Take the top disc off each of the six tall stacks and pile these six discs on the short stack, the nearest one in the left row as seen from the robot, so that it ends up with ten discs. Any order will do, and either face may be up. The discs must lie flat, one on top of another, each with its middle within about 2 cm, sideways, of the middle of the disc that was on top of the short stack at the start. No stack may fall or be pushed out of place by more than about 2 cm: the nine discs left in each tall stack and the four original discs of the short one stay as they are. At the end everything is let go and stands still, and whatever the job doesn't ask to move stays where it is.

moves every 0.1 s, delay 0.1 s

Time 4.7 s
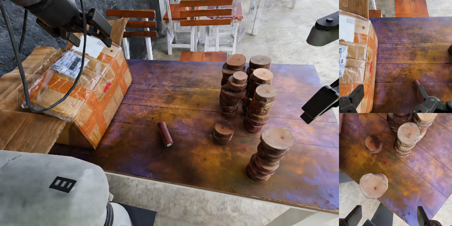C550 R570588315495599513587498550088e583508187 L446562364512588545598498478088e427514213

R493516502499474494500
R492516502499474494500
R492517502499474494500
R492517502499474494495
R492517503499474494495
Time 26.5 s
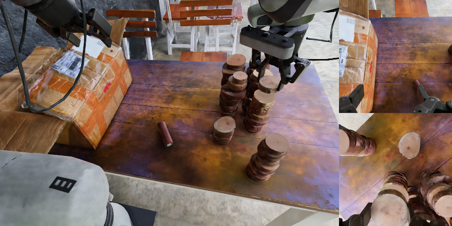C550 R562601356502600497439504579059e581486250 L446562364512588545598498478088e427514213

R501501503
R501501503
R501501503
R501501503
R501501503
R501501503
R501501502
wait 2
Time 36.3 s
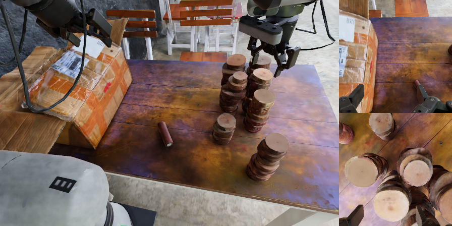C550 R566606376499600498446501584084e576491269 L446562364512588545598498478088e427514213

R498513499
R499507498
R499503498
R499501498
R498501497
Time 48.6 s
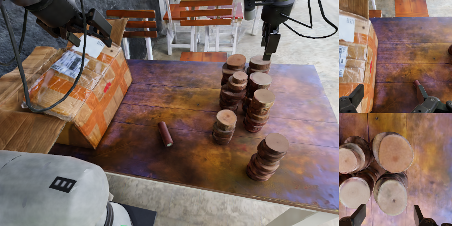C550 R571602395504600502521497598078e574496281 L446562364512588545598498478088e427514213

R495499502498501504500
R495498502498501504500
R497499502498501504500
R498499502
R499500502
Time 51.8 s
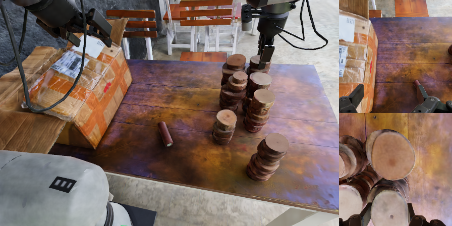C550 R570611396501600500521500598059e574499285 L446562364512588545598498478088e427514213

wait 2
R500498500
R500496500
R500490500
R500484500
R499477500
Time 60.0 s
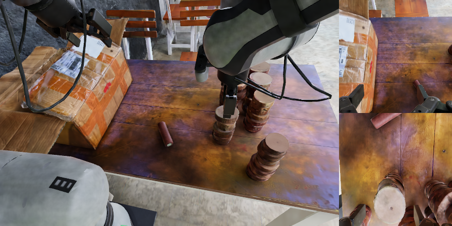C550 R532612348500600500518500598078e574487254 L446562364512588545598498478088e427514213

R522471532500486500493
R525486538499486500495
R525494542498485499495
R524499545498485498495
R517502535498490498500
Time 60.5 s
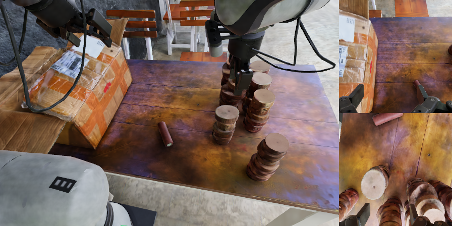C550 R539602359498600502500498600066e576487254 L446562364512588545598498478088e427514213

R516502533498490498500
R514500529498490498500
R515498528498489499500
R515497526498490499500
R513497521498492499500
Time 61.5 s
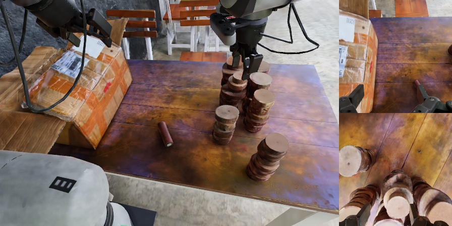C550 R546603375500600502476498597066e573490267 L446562364512588545598498478088e427514213

R510498513498493500500
R508497510498495500500
R505497508498497500500
R504497506
R504497504
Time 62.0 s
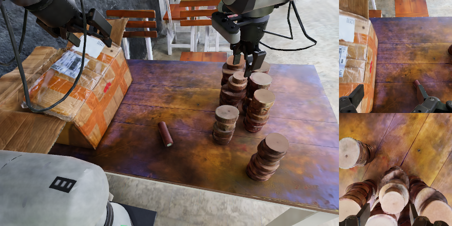C550 R548603377499600502471498596066e573491268 L446562364512588545598498478088e427514213

R504498504
R504498503
R503498504
R502499503
hold
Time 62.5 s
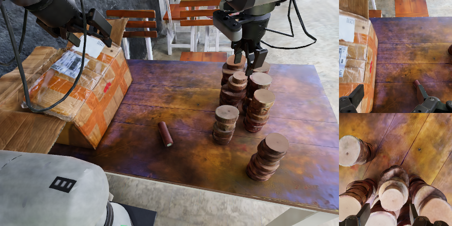C550 R549602378500600500470500596066e573491269 L446562364512588545598498478088e427514213

hold
hold
hold
hold
hold
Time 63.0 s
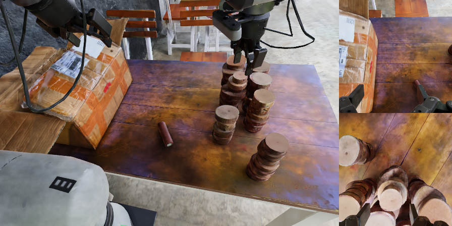C550 R549602379500600500470500595066e573491270 L446562364512588545598498478088e427514213

hold
R500507499
R500515499
R500521499
R500525499
R499523500
R499520500
R499513500
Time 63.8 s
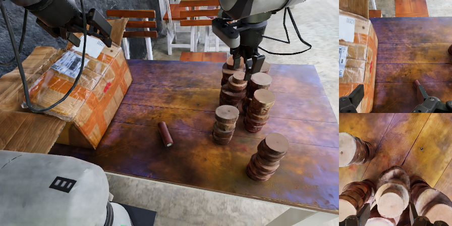C550 R549609378500600498470502595066e572492273 L446562364512588545598498478088e427514213

R500507500
R500504500
R500502499
R499502499
R499502499
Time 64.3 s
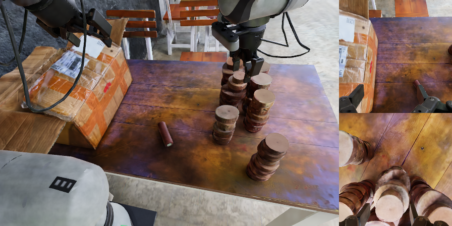C550 R549610379500600498470501595066e572493274 L446562364512588545598498478088e427514213

R500502498501500500460
R500501498501500500460
R500500498501500500460
R500499498501500500460
R501498498500500500460
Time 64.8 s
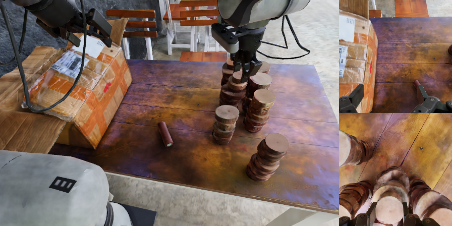C550 R548611379500600500470500595044e572493274 L446562364512588545598498478088e427514213

R501498497500500500460
R501498498500500500460
R501498498
R500498498
hold
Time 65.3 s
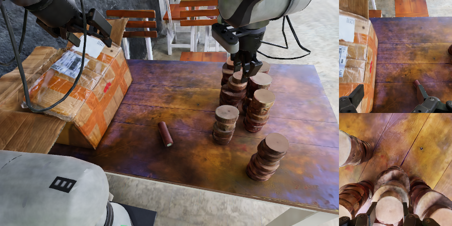C550 R549611379500600500470500595044e572493274 L446562364512588545598498478088e427514213

hold
R500497501
R500495501
R500489501
R500484500
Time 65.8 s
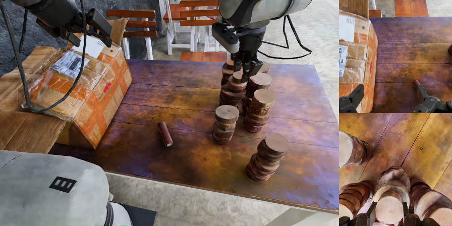C550 R548610378499600500470499595044e572492273 L446562364512588545598498478088e427514213

R501477500
R501472499
R501478500
R501486501
R501494502
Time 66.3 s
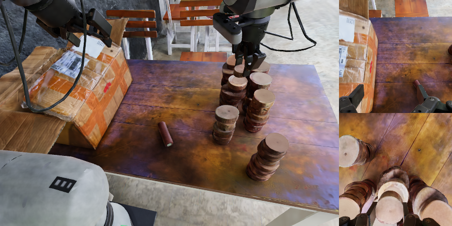C550 R548603378499600502470498595044e573491269 L446562364512588545598498478088e427514213

R501499503
R501500503
R500500503
R500500504
R500500505
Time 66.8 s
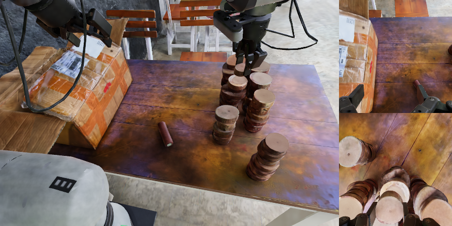C550 R549602377499600501470499595044e573491269 L446562364512588545598498478088e427514213

R500502505
R500503505
R500504504
R501503502
R501502501
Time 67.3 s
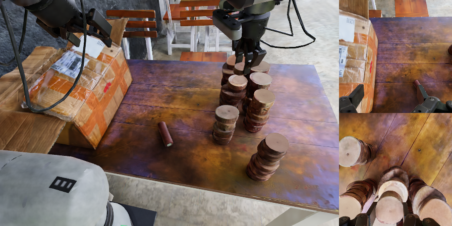C550 R548602378499600500470500595044e573491270 L446562364512588545598498478088e427514213

hold
hold
R501498499
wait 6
R495499488
R489499477
R483499464
R480498453
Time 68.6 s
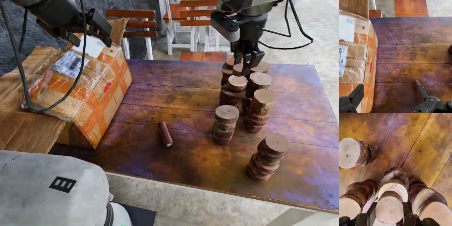C550 R546603376500600499470501595044e573491268 L446562364512588545598498478088e427514213

R483498455
R483497453
R483498453
R487499463
R486501463
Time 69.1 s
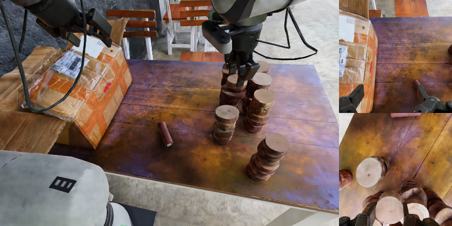C550 R539602361500600498470502595044e574488259 L446562364512588545598498478088e427514213

R485502463
R485507463
R485512464
R490510473
R493514480
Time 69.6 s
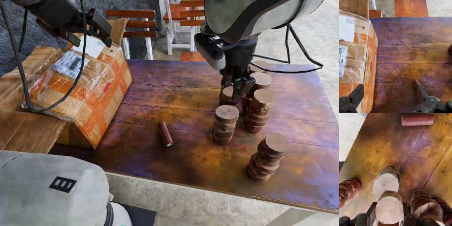C550 R534605350501600498469502595044e575487252 L446562364512588545598498478088e427514213

R495516486
R496515490
R496515492
R496514494
R496514496
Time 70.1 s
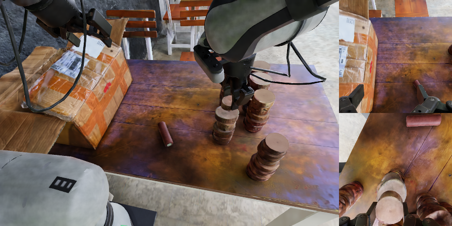C550 R534609347501600499469501595044e575487251 L446562364512588545598498478088e427514213

R495511497
R495512498
R495513498
R495513499
R495514499
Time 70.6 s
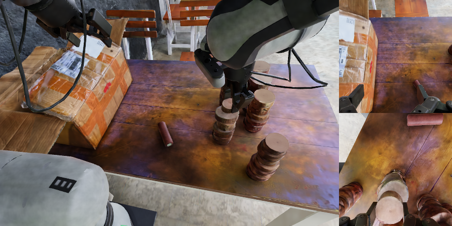C550 R534611347501600499469501595044e575487251 L446562364512588545598498478088e427514213

R494514499
R494512500
R495511500
R495509500
R495508500
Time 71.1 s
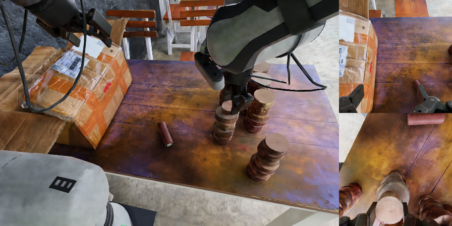C550 R534613346500600499469501595044e575487252 L446562364512588545598498478088e427514213

R495507500501501501520
R495507500501501501520
R496506499500501500520
R497504499500501500513
R499502500
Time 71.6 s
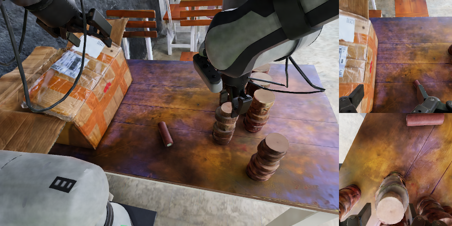C550 R533614346500600500470500595064e574487253 L446562364512588545598498478088e427514213

hold
R502500501
hold
hold
hold
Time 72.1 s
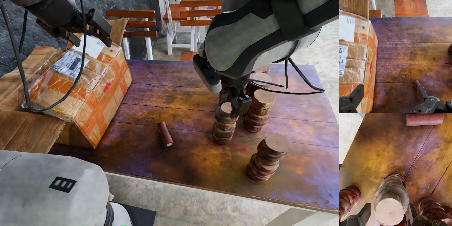C550 R533615346500600500471500596064e574487253 L446562364512588545598498478088e427514213

R500488499
R500476500
R505463513501500499506
R510452525502501498506
R514459536502502498510
R517472541502502498505
R519485544501502498500
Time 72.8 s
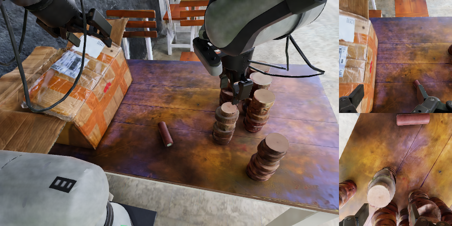C550 R535603356501600504472496596074e575487254 L446562364512588545598498478088e427514213

R515496534
R514501537498501498505
R514502541498500497505
R515500548499500497505
R513498539
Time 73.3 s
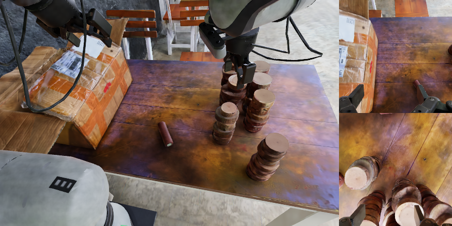C550 R540603369503600507475494597079e573489261 L446562364512588545598498478088e427514213

R513498540498499498505
R514497542499499498505
R516497547
R513497538
R513498536498500498500
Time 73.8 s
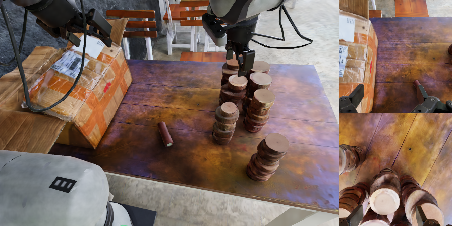C550 R544603384505600509477493597084e571492271 L446562364512588545598498478088e427514213

R512498533
R511497531499500498500
R510497529
R509497523
R508497519499499499500
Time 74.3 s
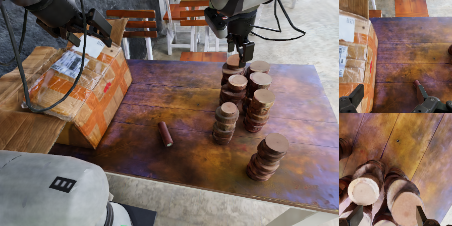C550 R547603394507599510478492597084e570495278 L446562364512588545598498478088e427514213

R508496516
R507496514
R507496513499499499500
R507496513
R507497513499500499500
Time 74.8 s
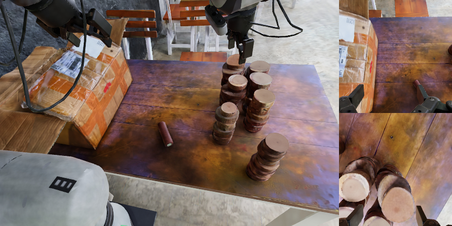C550 R548603398508599511479491597084e569497281 L446562364512588545598498478088e427514213

R507497511
R506497509
R505497506
R504496504
R504496503
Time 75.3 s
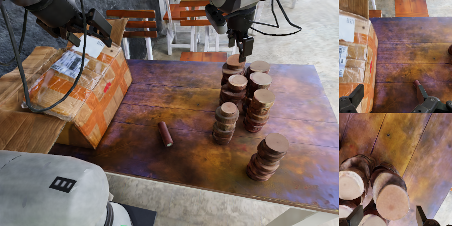C550 R549603400508599512479490597084e569498283 L446562364512588545598498478088e427514213

R504496503
R504497503
R502498502
R500500501
hold
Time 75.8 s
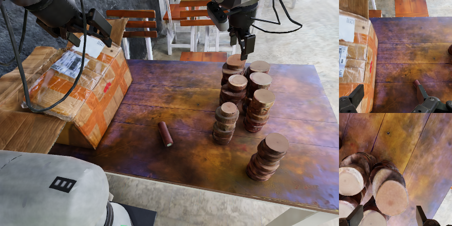C550 R551602401509599510479492597084e570498284 L446562364512588545598498478088e427514213

R498501499
hold
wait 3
R501508500
R502517501
R502523502
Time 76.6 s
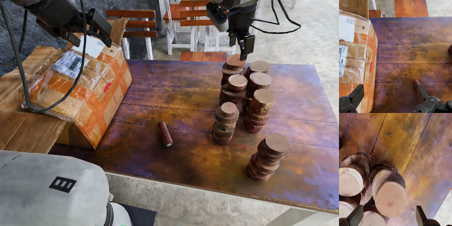C550 R550603401509599510478493597084e569499284 L446562364512588545598498478088e427514213

R502527503
R501525504
R501521503
R501513501
R500506500
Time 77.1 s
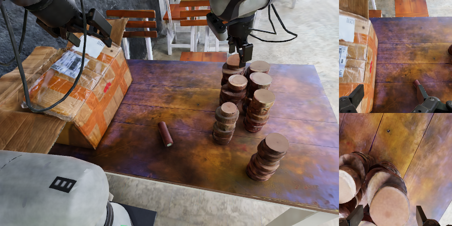C550 R551612402509599508479494597084e569501288 L446562364512588545598498478088e427514213

hold
hold
hold
hold
R500501498501500500460
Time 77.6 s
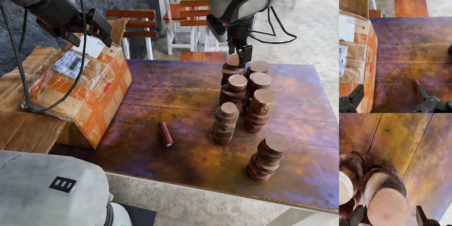C550 R551612403509599509478493597084e569501289 L446562364512588545598498478088e427514213

R501500497500500500460
R501499497500500500460
R501498498500500500460
R501498498500500500460
R501498498500500500460
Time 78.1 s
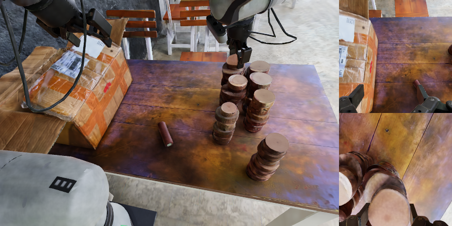C550 R551613402509599509478493597065e569501288 L446562364512588545598498478088e427514213

R501498498500500500460
R501498498
R501498498
hold
hold
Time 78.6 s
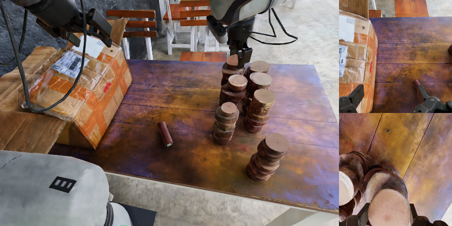C550 R551613402509599509478493597065e569501288 L446562364512588545598498478088e427514213

R499497501
R499495501
R499490501
R499484500
R500478500
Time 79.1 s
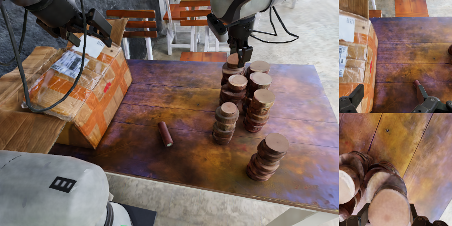C550 R551610402508599510478492597065e569500287 L446562364512588545598498478088e427514213

R500473499
R500479499
R499486501
R499494502
R499499502
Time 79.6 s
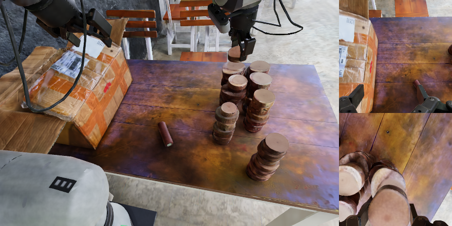C550 R551604401508599511479491597065e570498284 L446562364512588545598498478088e427514213

R499501503
R499501503
R499500504
R498501505
R498502505
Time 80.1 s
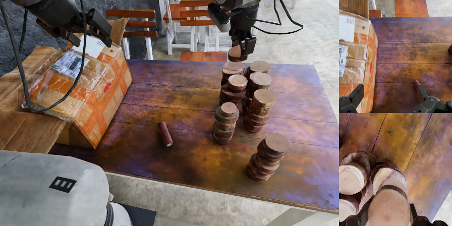C550 R551603401509599510478492597065e570498284 L446562364512588545598498478088e427514213

R498504505
R499504504
R499503502
hold
hold
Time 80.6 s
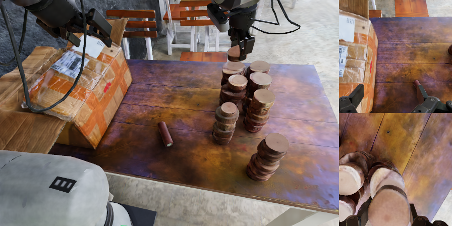C550 R551604402509599509478493597065e570499285 L446562364512588545598498478088e427514213

R500498499
R500498498
R500499498
R500499498
R495498485
R491497472499500502490
R487497458
R486495446498501502490
R485494440499502502490
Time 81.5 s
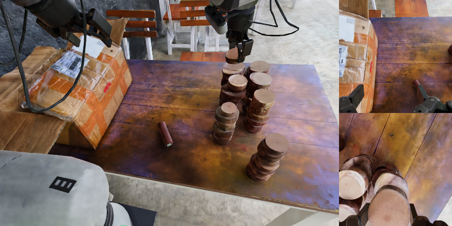C550 R548604397508599507476495597065e570497282 L446562364512588545598498478088e427514213

R489494451500502502490
R488495451500503503490
R487497450500503503490
R485498448501503503490
R483499445501503503490
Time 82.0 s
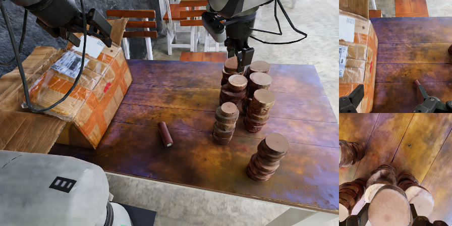C550 R544603381508600504476498597065e571492272 L446562364512588545598498478088e427514213

R482498443501503504490
R485498449501503504490
R486498449501503504490
R486498448501503504490
R489499459501503503490
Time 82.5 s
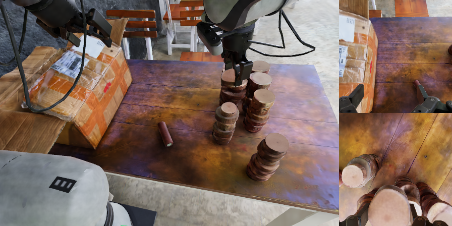C550 R538603365506600502476499597065e573489261 L446562364512588545598498478088e427514213

R488499459501503504490
R488500459501503504490
R490500467501503504490
R491502468501503504490
R491504470501504504490
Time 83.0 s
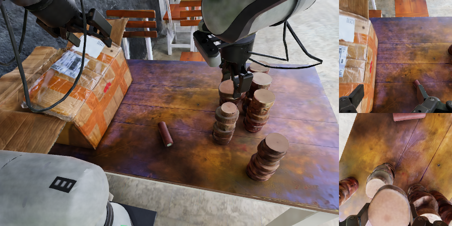C550 R535603354504600500475501597065e574487254 L446562364512588545598498478088e427514213

R492505474502504503490
R493508478502503503490
R494510482501503504490
R495511485501503504490
R496508489501503503490
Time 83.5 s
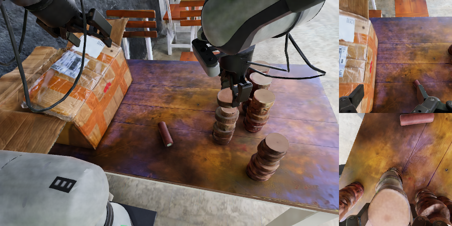C550 R533606348503600499476502597065e575487251 L446562364512588545598498478088e427514213

R497507491502503503490
R496508493502503503490
R496509493502503503490
R496510493501502503490
R496510494501502502490
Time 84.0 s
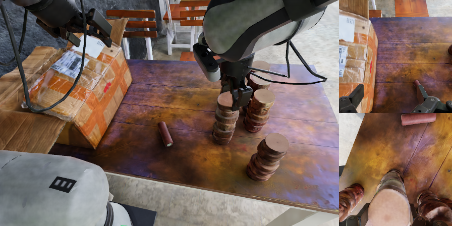C550 R534608347502600499477501597065e575487251 L446562364512588545598498478088e427514213

R496508495501502502490
R496507496501502502490
R495506496501502502490
R495506497501502502490
R495506497501502502520
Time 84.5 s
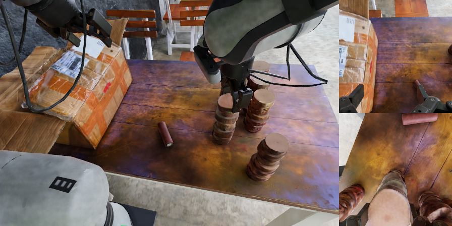C550 R534609347502600499477502597065e575487251 L446562364512588545598498478088e427514213

R496505497501502502520
R498503497501502502520
R499501498501502501513
hold
R501498499
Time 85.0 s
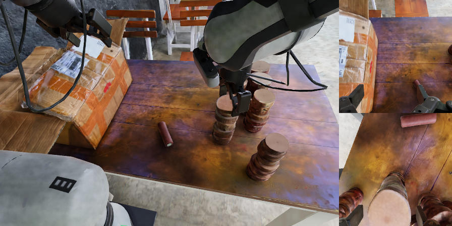C550 R532611346500600500478500598085e575487251 L446562364512588545598498478088e427514213

R501497499
R501497499
R501497499
R501497499
R501497499
R501498499
R501499499
hold
